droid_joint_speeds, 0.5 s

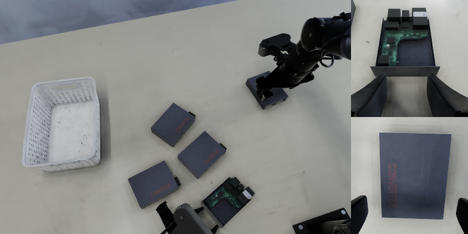R joints -5 112 -68 5 46 -19, 370 -334 49, 12 3 -99, 16 -99 -1, 92. L joints -82 109 -26 -18 -44 3, 108 -58 20, 34 -74 -58, -91 -42 0, 40. Camera 66 21 620, 45 -12 -88, -25 -97 0

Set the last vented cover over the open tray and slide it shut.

[0.02, 0.09, 0.07, -0.02, -0.17, 0.02, 0.07, 0.00, 0.00, 0.00, 0.00, 0.00, 0.00, 0.60]
